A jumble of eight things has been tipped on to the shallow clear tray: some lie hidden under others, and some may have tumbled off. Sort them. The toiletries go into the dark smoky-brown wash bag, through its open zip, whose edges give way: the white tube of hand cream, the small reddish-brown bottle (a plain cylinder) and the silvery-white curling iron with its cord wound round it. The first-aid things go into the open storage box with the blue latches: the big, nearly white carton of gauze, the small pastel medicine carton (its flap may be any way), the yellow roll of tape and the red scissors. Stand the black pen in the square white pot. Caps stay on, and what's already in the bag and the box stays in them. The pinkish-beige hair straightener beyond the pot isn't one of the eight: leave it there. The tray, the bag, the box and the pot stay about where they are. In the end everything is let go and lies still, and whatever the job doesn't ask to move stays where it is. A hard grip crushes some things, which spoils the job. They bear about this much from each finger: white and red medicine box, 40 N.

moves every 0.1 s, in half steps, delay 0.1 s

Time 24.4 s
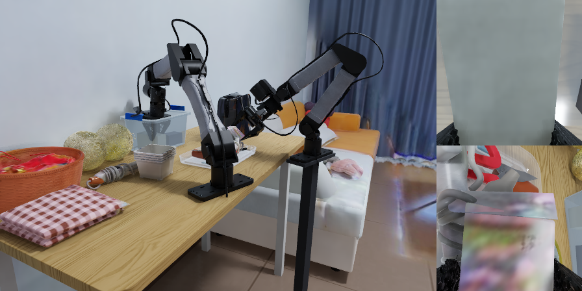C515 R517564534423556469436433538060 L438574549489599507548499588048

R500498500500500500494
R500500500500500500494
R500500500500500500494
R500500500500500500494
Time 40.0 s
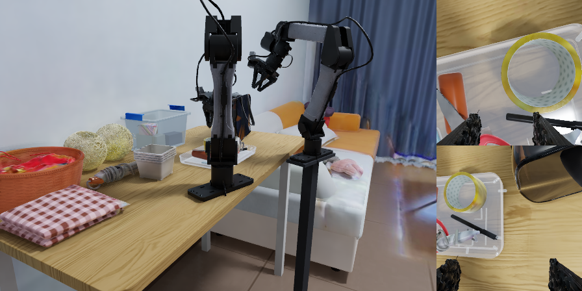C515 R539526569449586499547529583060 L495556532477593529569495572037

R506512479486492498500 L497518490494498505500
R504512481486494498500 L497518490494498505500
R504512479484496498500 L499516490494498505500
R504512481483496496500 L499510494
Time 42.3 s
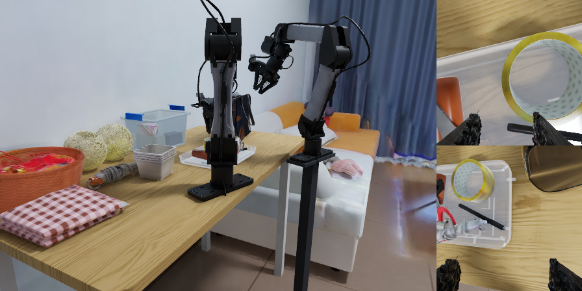C515 R540528566450586491545535583060 L494565534474593527568498573037

L483556526504504500500
L489540525504506500500
L491534525504506498500
L492528517
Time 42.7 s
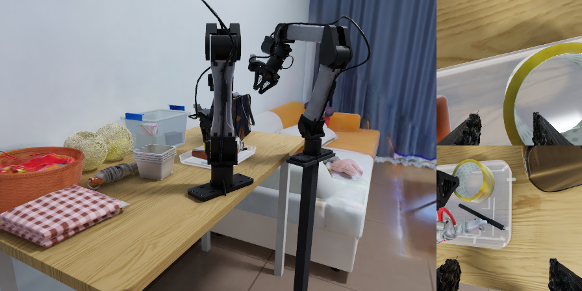C515 R540528566450586491545535583060 L491573535473593526568499573037

L495524509500504498500
L501514506
L503508506
L502504504
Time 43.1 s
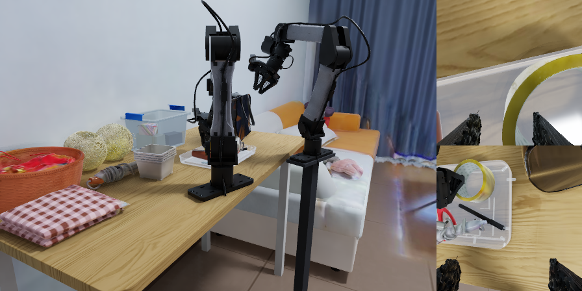C515 R540528566450586491545534583060 L490577536473593526568499574037

L502502502
L502504502
L502504502
L502504500
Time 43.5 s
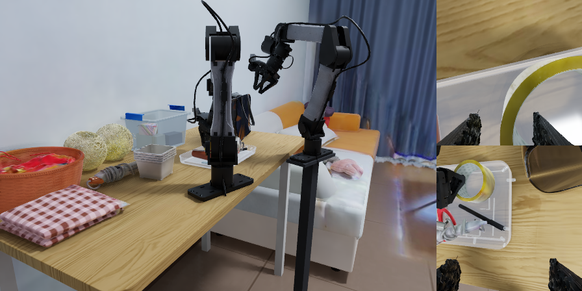C515 R540528566450586491545534583060 L490577537473593527568499573037

L502504500
hold
hold
hold
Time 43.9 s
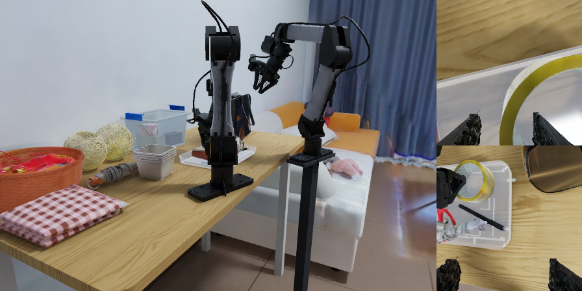C515 R540528566450586491545534583060 L490577537474593527569498572037

hold
L500500500500500500462
L500498500500500500462
L500500498500500500484
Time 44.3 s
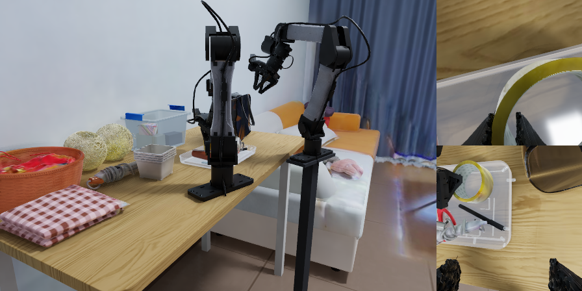C515 R540528566450586491545534583060 L490577537475593527569498572013

L500500498500498500490
L500500498500498500490
L500500498500498500490
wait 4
R502500502502502500509 L501486490496500500490
R502500502502502498509 L502474480492500499490
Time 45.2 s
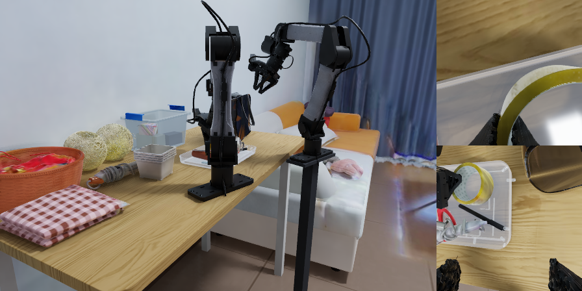C515 R540528566450586491545534583062 L490577537475593527569498572010

R497498488506494495505 L502442480490504499490
R491494477511486493500 L502412482488510499490
R476498450521466490500 L484370504494522499490
R466502433531452488500 L465342524500536498490
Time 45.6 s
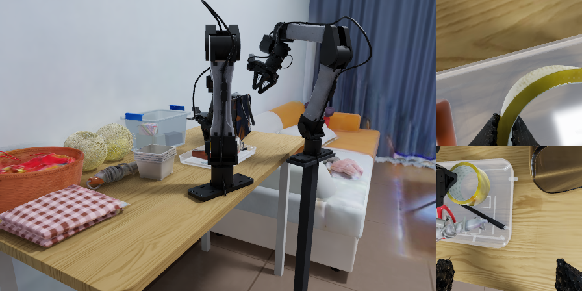C515 R539527564452587491540531586069 L490573535476595521570502571010

R460510418535434486500 L434334542504548498490
R459518420539426486500 L419342548502556498490
R455526427539418488500 L407368551500564498490
R452528433539412489500 L404400555494568499490
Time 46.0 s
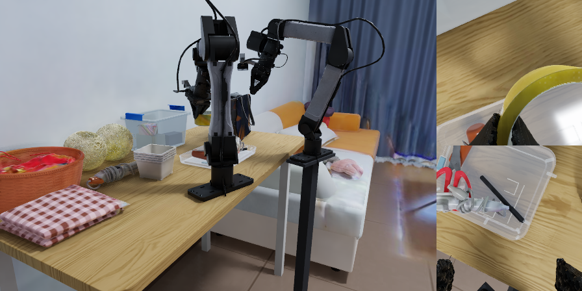C515 R532529545463592486500515599069 L474545546479593532582498558010

R449534439535410490500 L398434562492568497490
R447536440531406492500 L393446567494566499490
R447538438528404495500 L397462570502558502490
R448540433524402497500 L403474569506552503490
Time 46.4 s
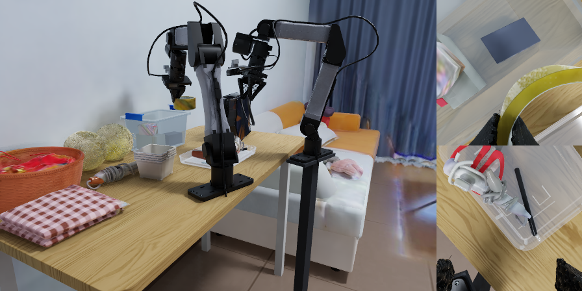C515 R525533532477596483453505588069 L451537559486593535593500537010

R448544429518402498500 L431500552506542501490
R447548428516400498500 L450516542504532500490
R447554428512406501500 L482526520497524494490
R450558429508412501500 L496516517495518493490
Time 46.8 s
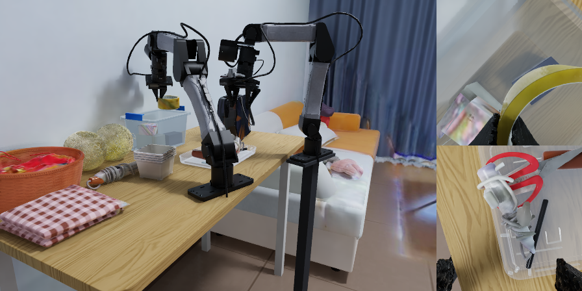C515 R519539521488597480420503560069 L438539566488592538597502526010

R457560441504428502500 L504500514500514496490
R462558448502440500500 L509490507504510498490
R475550461500458500500 L515490494502508496490
R484542468500470498500 L514484496504508496490
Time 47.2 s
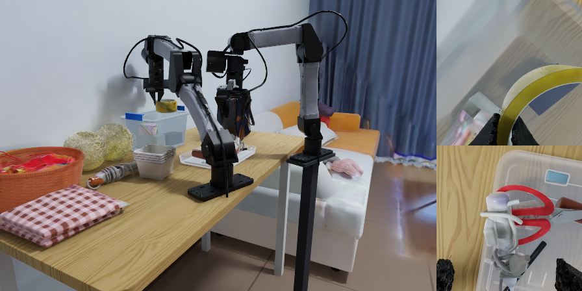C515 R513547512496598479404502529069 L436544569491593535597501522010

R492528479498482498500 L509460505510506501490
R496524486500490496500 L509456505512506503490
R499522490499494494500 L509466505510506501490
R501520492499494494500 L510478503506506499490
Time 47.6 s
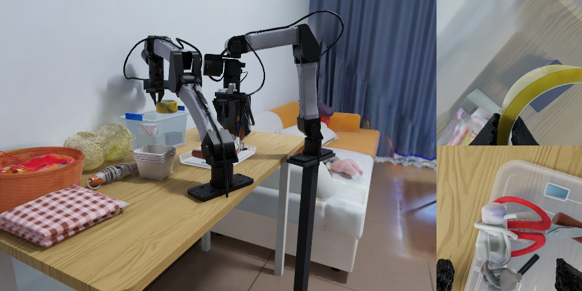C515 R511549510496598479402501522069 L437544568492593535598500522010

R501520492499494494500 L507464505510506503490
R501518492499496494500 L505466506510504503490
R501516492499496494500 L504474502506502501490
R503512494 L502476500506502501490
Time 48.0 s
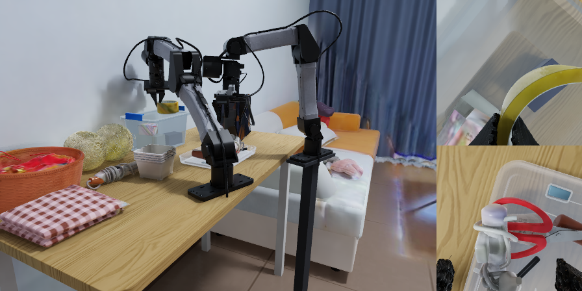C515 R511551509498598480402502520069 L438544569494593536598499520010

R504506496 L500476500
R504502498 L500486496
R504502498 L500492496
R504502498 L499502494
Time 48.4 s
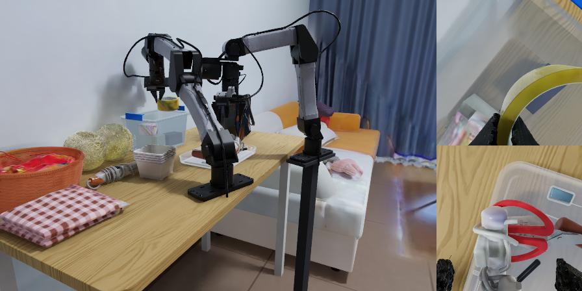C515 R511552509499598479402503519069 L438540569493592539598500519010

R504502500 L500504496
L502504496
L502504498
L500504500
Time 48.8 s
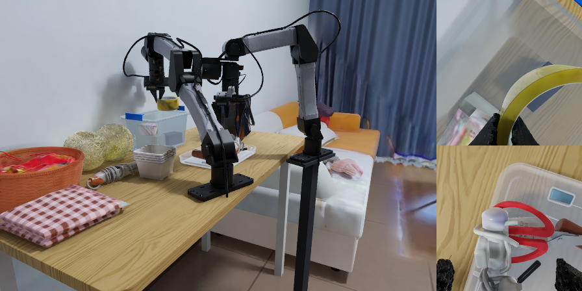C515 R511551509499598479402503519069 L438540569493592539598499519010

L500504502
hold
hold
hold
hold
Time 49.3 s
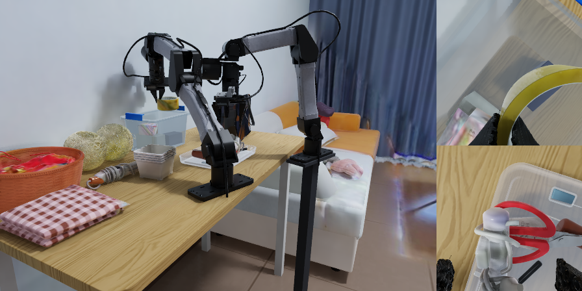C515 R511552509499598479402503519069 L438540569493592539598499519010

hold
R494512497498502504500
R487526493499502506500
R486548487499502508500
R484558482499502510500
R486560480499502508500
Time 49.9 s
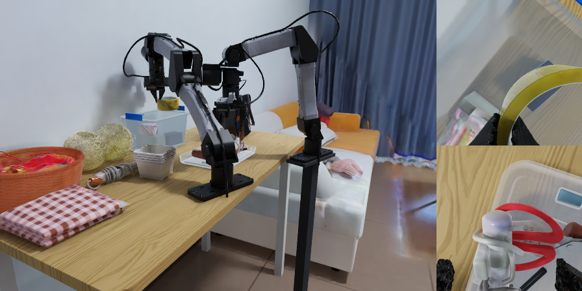C515 R512558508500598479402504518069 L438540569493592539598499519010

R482552482499504508500
R478542484499506508500
R482542486499506506500
R489536489498504502500
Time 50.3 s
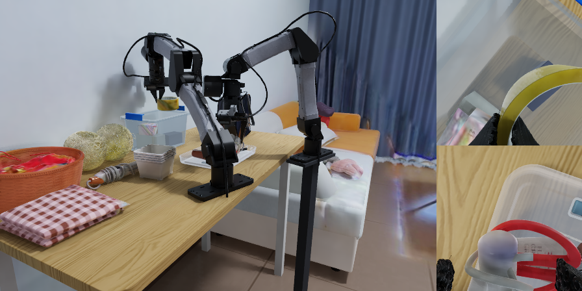C515 R513567506500598479402503517069 L438540569493592539598499519010

R493528491
R491514493
R491506493
R491502495
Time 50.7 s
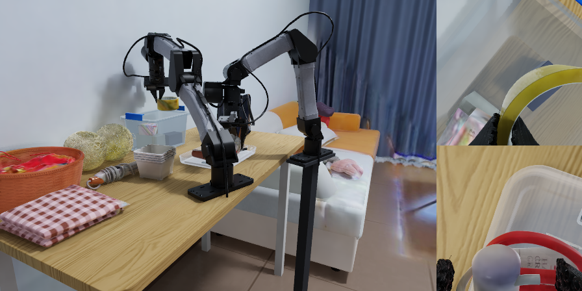C515 R513571505500598479402503517069 L438540569493592539598499519010

R493502495
R494502497
R496502496
R496502496
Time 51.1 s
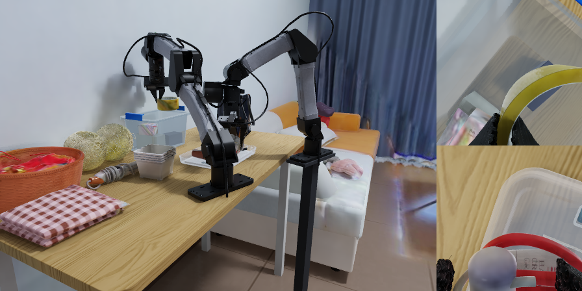C515 R512571505499598479402503518069 L438540569493592539598499519010

R498502496
hold
hold
hold
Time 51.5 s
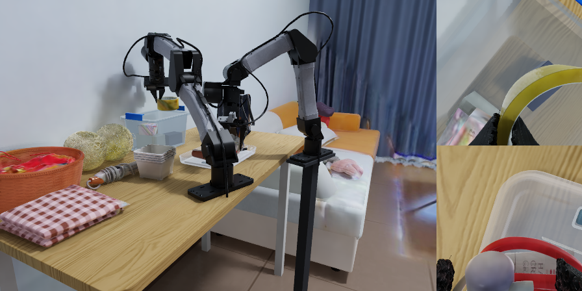C515 R512571504498598478402503519069 L438540569493592539598499519010

hold
R500500502502500498460
R500500502502500498460
R500498502502500500460
